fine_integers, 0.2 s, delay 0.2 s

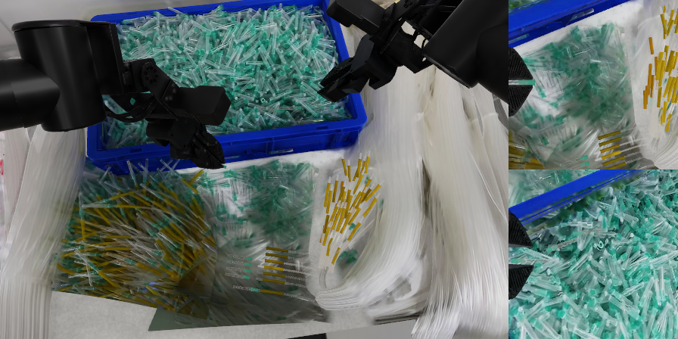R 577 -67 187, 9 43 -90, 98 -22 0, 17. L 410 128 150, -9 -43 -90, -98 19 1, 4. Camera 157 17 803, 35 5 -93, 14 -99 0
57732,-6743,18722,-21971,-17576,-5057,1701,40970,12847,14974,17517,-21269,3963,450

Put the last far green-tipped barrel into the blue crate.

57381,-7397,18828,-22019,-17560,-5081,1778,43442,13736,15998,17551,-21316,4002,0
